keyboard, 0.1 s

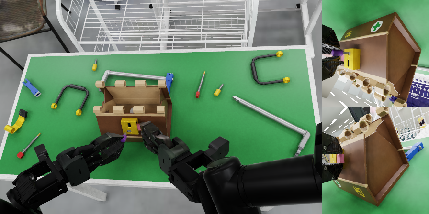R -173 761 286, -64 35 68, -8 85 -52, 16. L -233 756 257, 74 36 57, 3 -86 51, 13. Camera 915, -15 90 41, 99 16 0

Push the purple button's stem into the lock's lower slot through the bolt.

R> x16 L> d2 x13
